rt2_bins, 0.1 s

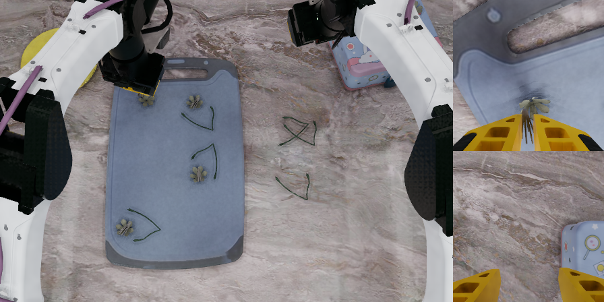R 515 -142 127, 44 11 -89, 28 -96 2, 45. L 439 163 49, 0 -1 -100, -29 -96 1, 8. Camera -1 -10 871, 36 2 -93, 1 -100 -2

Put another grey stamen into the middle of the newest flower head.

0 131 118 128 127 129 125 132 128 128 127 128 128 128 244
